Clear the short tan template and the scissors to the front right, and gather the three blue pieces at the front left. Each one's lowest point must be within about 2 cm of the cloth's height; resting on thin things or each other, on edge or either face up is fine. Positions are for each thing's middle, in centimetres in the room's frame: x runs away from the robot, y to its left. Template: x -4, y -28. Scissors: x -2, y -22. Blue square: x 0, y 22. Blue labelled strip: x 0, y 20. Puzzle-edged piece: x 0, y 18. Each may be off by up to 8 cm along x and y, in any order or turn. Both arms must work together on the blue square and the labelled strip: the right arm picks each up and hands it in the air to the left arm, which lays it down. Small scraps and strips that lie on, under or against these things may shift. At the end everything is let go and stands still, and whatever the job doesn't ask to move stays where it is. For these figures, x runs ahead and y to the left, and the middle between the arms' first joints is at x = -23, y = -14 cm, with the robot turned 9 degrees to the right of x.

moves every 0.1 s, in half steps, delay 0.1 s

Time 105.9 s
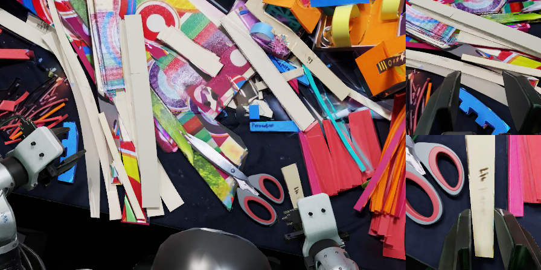C579 R547733266486579560597498525020e565697201 L451716293559562551559510420040e436697225

R491510497
R485502497499498506514
R489500494499498504508
R491502494498498502506
R491500494
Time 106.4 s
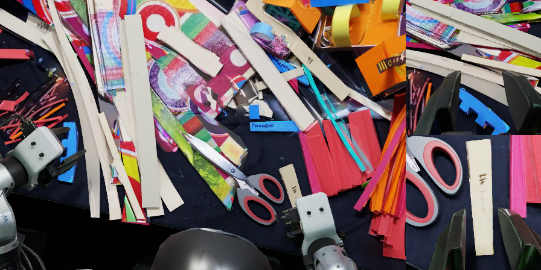C579 R547734267486579560597498525028e567695201 L451716293559562551559510420040e436697225

R491500494
R491500494
R490482490
R492464487
R489458496501482506500
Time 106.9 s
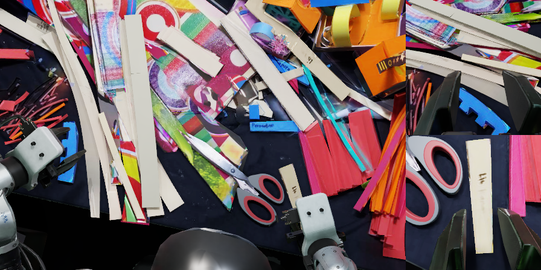C579 R547732266487579559597498525028e569694202 L451716293559562551559510420040e436697225

R487460508505466507500e552456515
R485466531507456507500e563446535
R477470551508456511500
R473478562506456513500
R479488561506456509500
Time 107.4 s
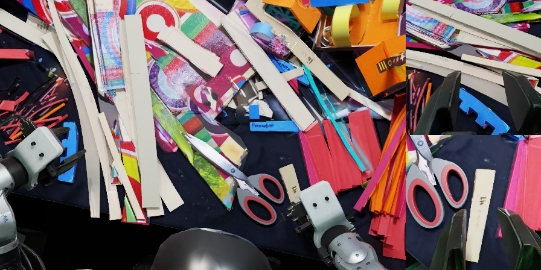C579 R545725273467576556586499551028e577687210 L451716293559562551559510420040e436697225

R485496562505460505500
R486500557505462505500
R489504553503464504500
R493504550502464502500
R494504548502466498500
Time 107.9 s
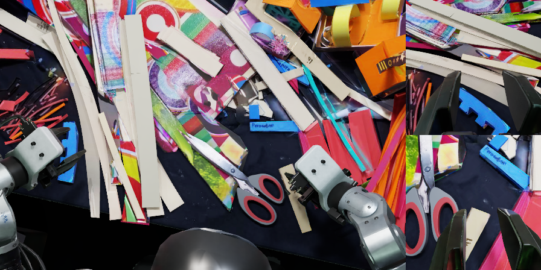C579 R542724286449572547568500574028e579684224 L451716293559562551559510420040e436697225

R492502544502466498500
R491500542502468498500
R491498542502468498500
R493498540501468496500
R495496538501472494500
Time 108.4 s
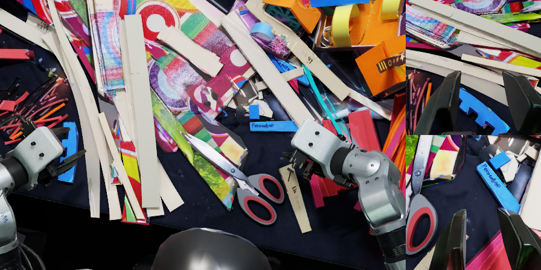C579 R540725295441573533548499588028e577683235 L451716293559562551559510420040e436697225

R497494527501480496500
R496494523501484496500
R494492523503484495500
R492490526503484495500
R496490521504488497500
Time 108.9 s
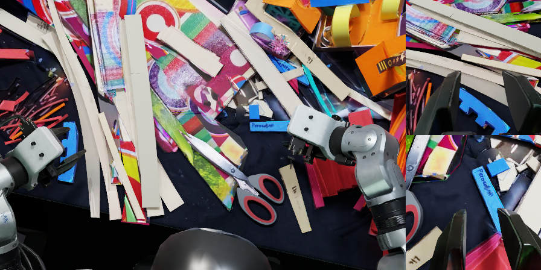C579 R540726299440577524535498594028e573682243 L451716293559562551559510420040e436697225

R495492519503488495500
R491492520503486495500
R490492522503482495500
R493492518503486495500
R497490515504492497500
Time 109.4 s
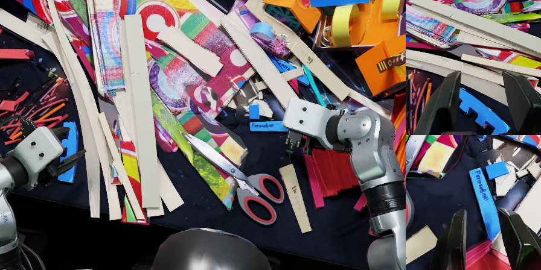C579 R539727302441579518526498596028e571681247 L451716293559562551559510420040e436697225

R496486511
R492484512
R492482512
R492482512
R492482512505498503500
R492482512505498503500
R492482512505498503500
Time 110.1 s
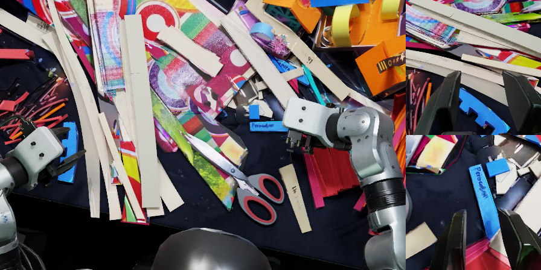C579 R540728302442580517525498597028e570681248 L451716293559562551559510420040e436697225

R492482512506498501500
R492482512506498501500
R494486509
R497488509
R497488509
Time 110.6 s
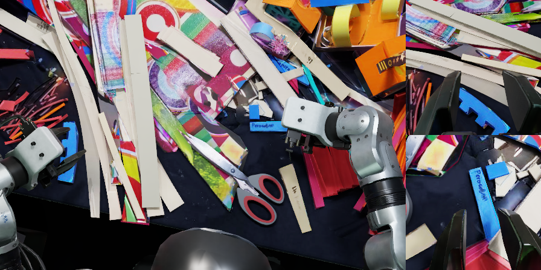C579 R539727302442580517524497597028e570680249 L451716293559562551559510420040e436697225

R497488509
R497488509
R497488509
R497492507
R499496504
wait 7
R492512503500494498500
R487526506499488496500
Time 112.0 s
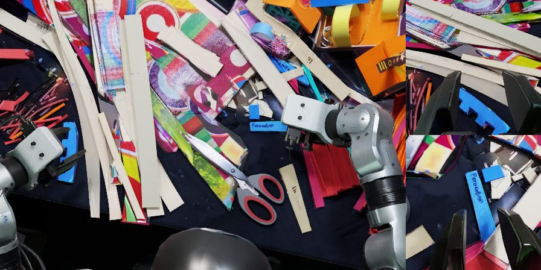C579 R538726303442579518524496597028e568680250 L451716293559562551559510420040e436697225

R485536507499484492500
R492540503496486491500
R496536501497490492500
R500534498497494494500
R502530498499496496500
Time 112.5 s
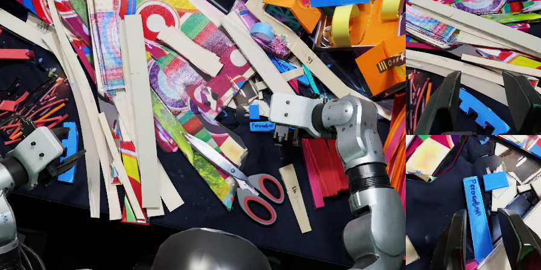C579 R535733305443581512515496599028e562681254 L451716293559562551559510420040e436697225

R500528498
R502518498499498496472
R502510498499498496472
R504504497499498496483
R502504498500500498483
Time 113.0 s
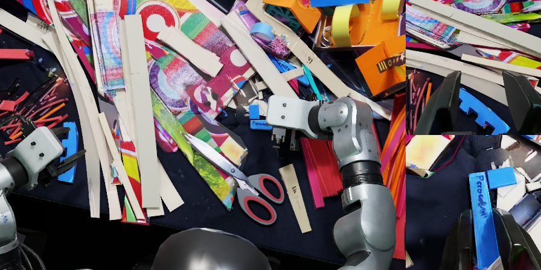C579 R535735305443582511514496599018e560682255 L451716293559562551559510420040e436697225

R502504498500500498483
R499504492
R495504485
R490502477
R487504474
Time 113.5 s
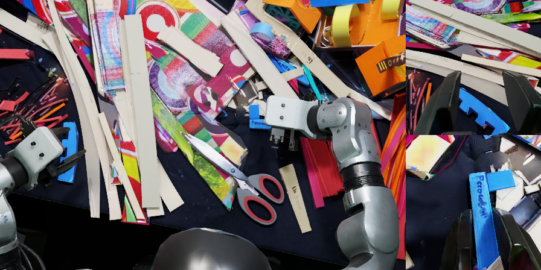C579 R534735304444582513514494599018e562682254 L451716293559562551559510420040e436697225

R487490476
R488478478
R490466479
R488462480
R493476483
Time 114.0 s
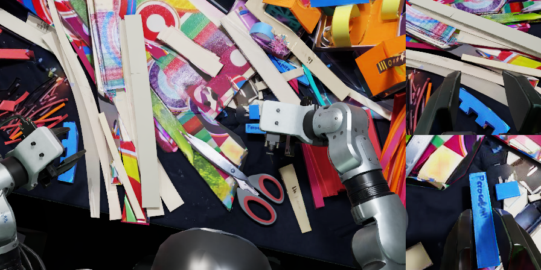C579 R532729302445582513514494599018e566681251 L451716293559562551559510420040e436697225

R496492489
R499502492
R501506494
R501504494
R501506494
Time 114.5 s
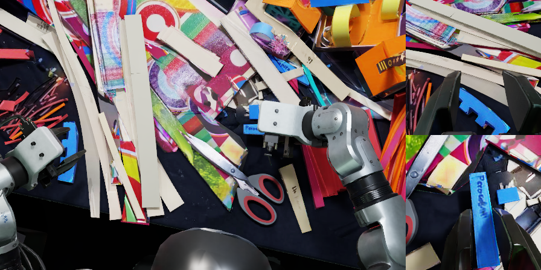C579 R531727301445582513514494599018e567681251 L451716293559562551559510420040e436696225

R501504494
R503506493
R501506494
R501506494
R501504494
R501506494
R503506493
R481490495501496504490 L513492502505512505500
R460474495503492508490 L525484504508524511500
R438460495508488511490 L535486502510530510500
R428452497512486512490 L539490501510530508500
R430454496512488510490 L534496498509524504500e487484504
R429464491512490508490 L534498498509524504500e484482503
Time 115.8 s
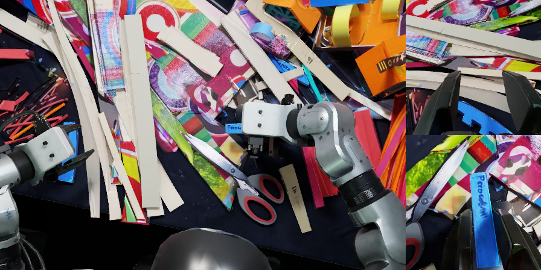C579 R520720300439578512506489599018e566681252 L456713294563563545543520412040e434695227

R422470486512490508490 L540498495510526500500
R426476483512490508490 L540498495510524498500
R425486479512490508490 L537498493510526498500
R424494475514490508490 L537498489509526496500
R426498475513490506490 L535498490507526495500e493492505
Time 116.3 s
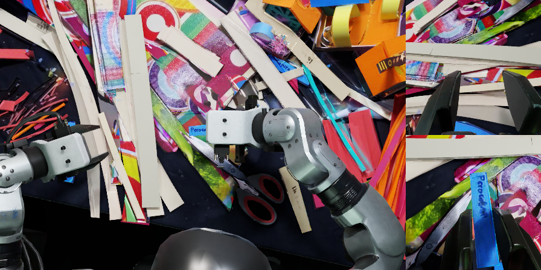C579 R503714297433573515500480598018e562682254 L464713292570561537526526407040e433694228

R438502473511492504490 L532496488507522493500e491488504
R449506475509494503490 L530494486504520491500
R455506476509496504490e479524494 L526492489504516491500
R464508480505498503490e481524493 L521494490503514493500
R472506483505498503490 L517494493503512493500
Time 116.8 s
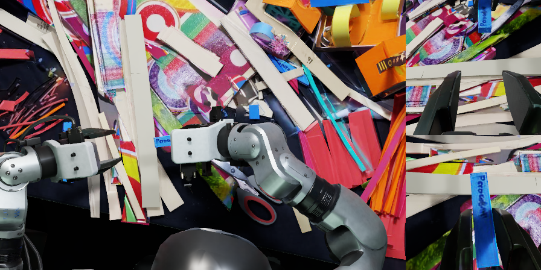C579 R491714292430569516495473596018e557685255 L469712290577557529514529405040e432692229

R484502491 L513496494501508494500e492488501
R486504488 L513494494501508494500e490486502
R485506486500500502490 L513492494501508494500
R485506486 L513492494501508492500
R486506488502498502490 L511492494501508492500
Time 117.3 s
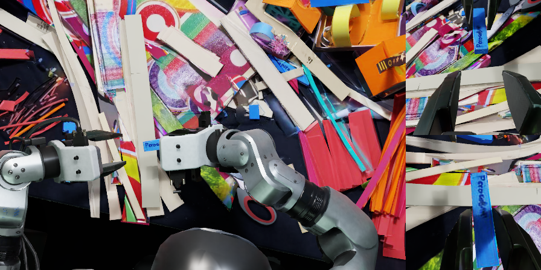C579 R488713291429568518495470595018e555686255 L471711289580554525509530405040e431691230

R488508488 L511494494501508492500
R485506486 L513494494501508494500
R488506488500498502490 L511494494501506494500e492488501
R494506491 L508496497501504496500e492488501
R497506492 L504496499
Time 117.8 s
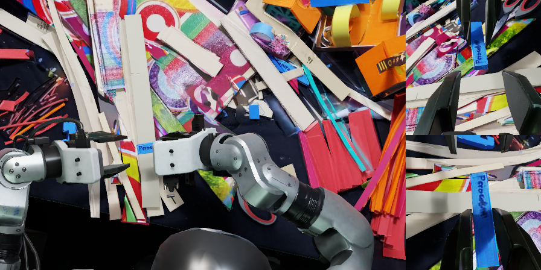C579 R486713290428567518495468595018e554687255 L473710287583552521505531405040e431691230

R497506492 L504496501
R499506492
R499506492
R499506492
R499508492
R499508492
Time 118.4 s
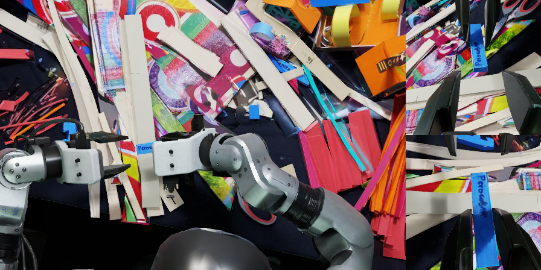C579 R485714290428567518494468595018e554687255 L473710288583551522505531405040e430690230

R499504496
R499504496
R497504496
R497502496
R499504496
R499504496
R499504496
R499504496
R499504496
R499504496
R499504496
hold
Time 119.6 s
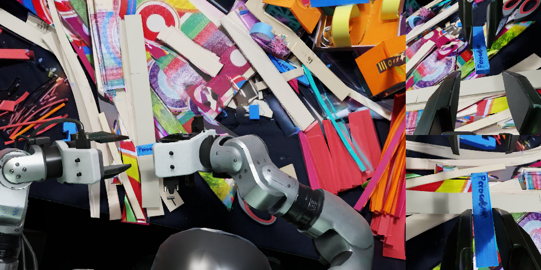C579 R485714290428567518494468595018e554688255 L474710288583551521506531405040e430690230

hold
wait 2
L509510503
L515518503
L519524505
L511522502
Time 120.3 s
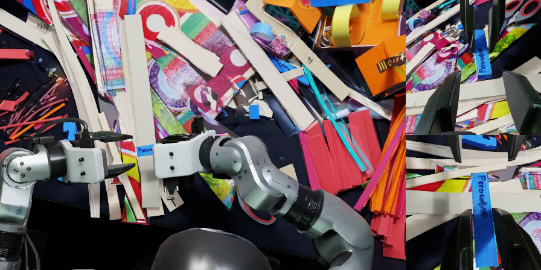C579 R485714290428567518494469595018e554688254 L476711288584550521506531405040e431691231

L511518502
L509514503
L511512504
L507510503
L508510501
